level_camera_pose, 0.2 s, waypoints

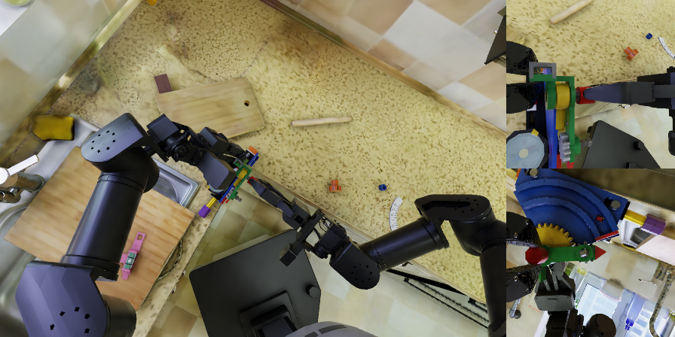R 99 669 98, -80 0 60, -24 -92 -32, 22. L 66 687 161, 63 78 1, -53 45 -72, 6. Camera 799, 14 97 19, 99 -14 0
R525667275420500560476408468022 L516672290563578501447545428006

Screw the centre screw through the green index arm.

R525667274420500560486403481018 L516672290563578501447545428000
